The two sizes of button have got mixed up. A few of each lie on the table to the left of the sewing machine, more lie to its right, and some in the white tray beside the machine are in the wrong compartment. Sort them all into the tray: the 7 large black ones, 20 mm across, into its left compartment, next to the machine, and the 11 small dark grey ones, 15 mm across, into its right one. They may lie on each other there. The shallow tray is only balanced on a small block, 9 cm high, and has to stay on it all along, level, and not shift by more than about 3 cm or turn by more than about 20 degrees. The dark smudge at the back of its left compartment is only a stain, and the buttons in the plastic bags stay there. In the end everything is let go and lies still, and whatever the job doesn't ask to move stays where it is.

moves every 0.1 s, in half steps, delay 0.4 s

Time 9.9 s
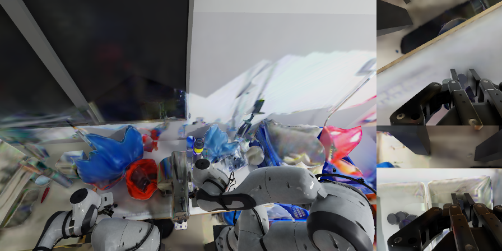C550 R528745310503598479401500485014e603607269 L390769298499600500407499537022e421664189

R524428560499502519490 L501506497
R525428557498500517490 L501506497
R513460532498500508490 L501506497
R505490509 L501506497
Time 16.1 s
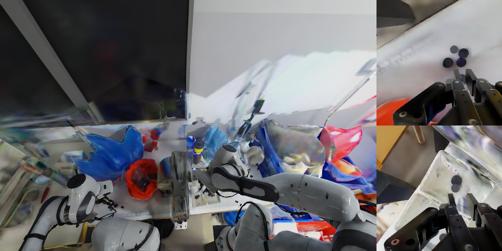C550 R529736319472592473432500573022e615613259 L394749307500600500407500537014e418661191

R499510503
R498508501
R499504503
R501504502
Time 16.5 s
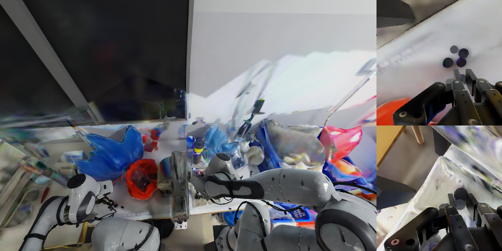C550 R527743317472592474432500573022e609610266 L394749307500600500407500537014e418661191

R501504502500500500478
R499502503500500500478
R499502503500500500481
R501502502500500500486
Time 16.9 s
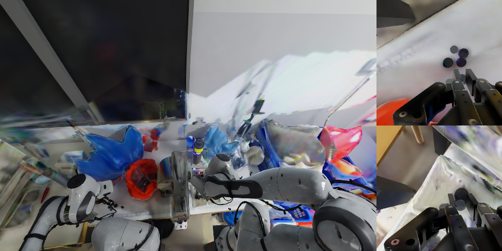C550 R526744317472592474432500573022e609610267 L394749307500600500407500537014e418661191

R500502500500500500486
R500500500500500500486
hold
hold
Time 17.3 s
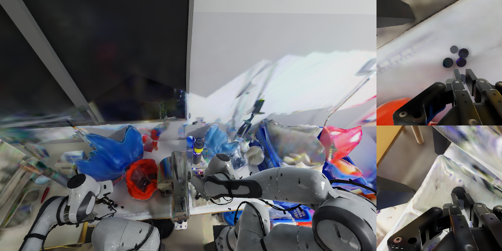C550 R526744317472592474432500573014e609610267 L394749307500600500407500537014e418661191

R501488502
R502478503
R516450512
R528434521
R536422528
R535426526
R522458515
R509486504
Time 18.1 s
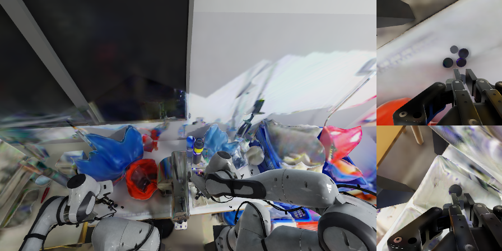C550 R529736320471592474432499573014e613612262 L394749307500600500407500537014e418661191

R501504497
hold
hold
hold
